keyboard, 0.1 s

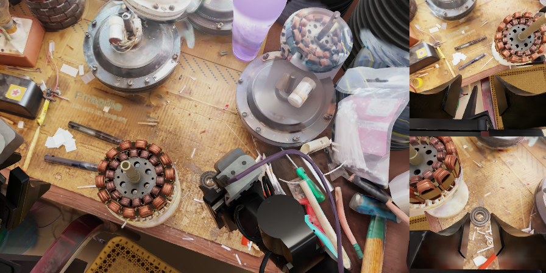R 11 681 134, -62 36 69, 75 3 66, 36. L -253 571 128, 51 62 60, 75 2 -66, 60. Camera 748, 0 95 30, 100 0 0

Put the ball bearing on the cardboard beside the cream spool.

R> a2 f4 s12 k1 l1 x15
